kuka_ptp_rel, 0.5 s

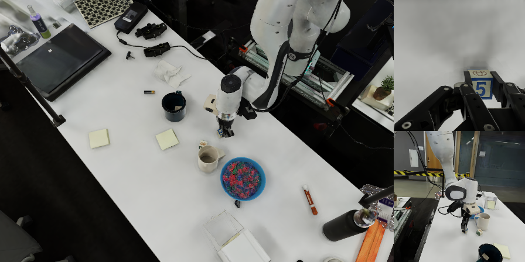R joints -5 24 1 -139 -2 164 26, 484 -30 27, 0 0 -100, 47 88 0, 30. Camera 1008 279 1188, -35 -30 -89, -66 75 0

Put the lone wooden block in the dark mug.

PTP_REL {A1 -4.02, A2 -6.47, A3 -2.93, A4 4.35, A5 2.61, A6 -10.79, A7 -0.61}
GRIP(0.3)
